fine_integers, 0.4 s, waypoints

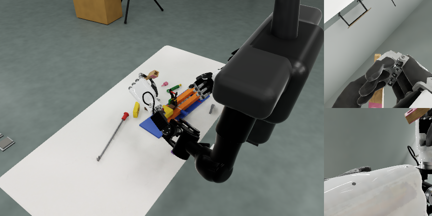R 249 50 271, 21 78 59, 46 46 -76, 27, tips -36 123 221, -31 165 205, -40 120 158, -60 125 150, -80 130 142. L 439 98 250, 42 -90 15, 68 42 61, 9, tips 36 132 219, 33 158 206, 41 123 159, 61 128 151, 82 134 144. Camera -118 796 841, 43 -62 -65, -82 -57 0
24861,4965,27125,-9476,-335,-5484,2669,-3627,12250,22081,-3051,16505,20455,-3950,11993,15850,-6009,12493,15005,-8016,13001,14216,43933,9804,25023,11220,8942,-3887,870,3630,13222,21922,3263,15813,20619,4091,12261,15903,6131,12766,15090,8175,13440,14439

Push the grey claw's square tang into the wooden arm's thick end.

23107,1795,20358,-11874,-4006,-6685,3354,-3627,12248,22082,-3063,16421,20453,-3950,11993,15850,-6009,12493,15005,-8014,12999,14211,43926,9797,25035,11222,8937,-3887,0,3630,13192,21936,3262,15825,20622,4091,12261,15903,6131,12766,15090,8175,13440,14439
